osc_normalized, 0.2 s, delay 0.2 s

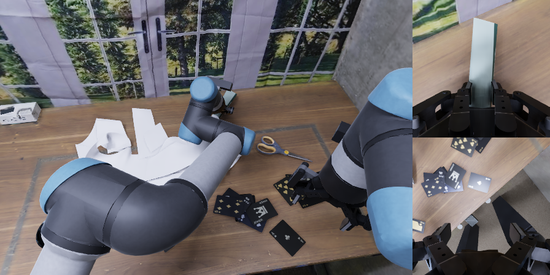R 327 -247 304, -1 2 -100, -68 -73 -1, 85. L 872 -168 45, 48 -30 -83, -52 -85 0, 25. Camera 163 -4 775, 62 -10 -78, -15 -99 0

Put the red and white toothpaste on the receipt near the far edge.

[0.000, 0.000, 0.000, 0.000, 0.000, 0.000, -1.00, 0.001, 0.003, -0.003, -0.004, 0.005, 0.001, -0.41]
